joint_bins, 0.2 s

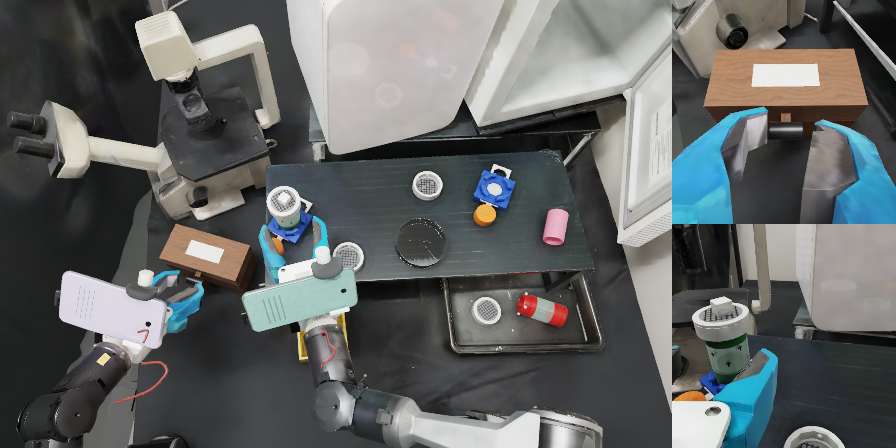R joints 76 84 -48 85 -60 77, 347 19 223, 96 18 -20, 18 -98 0, 73. L joints 5 47 -44 -21 47 170, 293 229 124, 73 -27 -63, -35 -94 -1, 34. Camera 57 -44 910, 40 -2 -92, -5 -100 0

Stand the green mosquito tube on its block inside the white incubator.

119 133 124 121 135 131 151 128 128 128 128 128 128 72
